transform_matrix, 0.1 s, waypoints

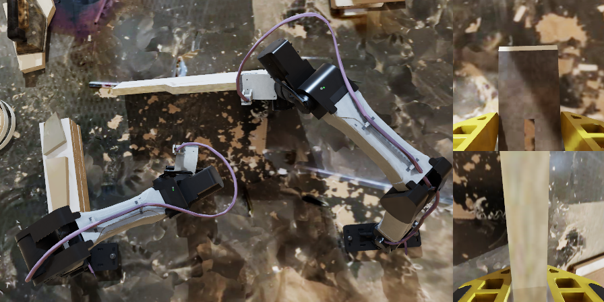R 371 -125 237, 45 14 -88, 89 2 46, 17. L 208 104 48, 49 -3 -87, -13 -99 -4, 47. Camera 51 10 1073, 20 -1 -98, -7 -100 0
right matrix: -0.077 0.889 0.450 0.371 0.990 0.016 0.138 -0.125 0.115 0.457 -0.882 0.237; gripper: 0.017
left matrix: 0.862 -0.132 0.489 0.208 -0.134 -0.991 -0.033 0.104 0.489 -0.037 -0.872 0.048; gripper: 0.047

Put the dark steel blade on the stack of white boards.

right matrix: -0.083 0.888 0.453 0.371 0.990 0.021 0.141 -0.126 0.116 0.460 -0.880 0.237; gripper: 0.000
left matrix: 0.852 -0.146 0.503 0.205 -0.130 -0.989 -0.068 0.155 0.508 -0.008 -0.861 0.091; gripper: 0.003
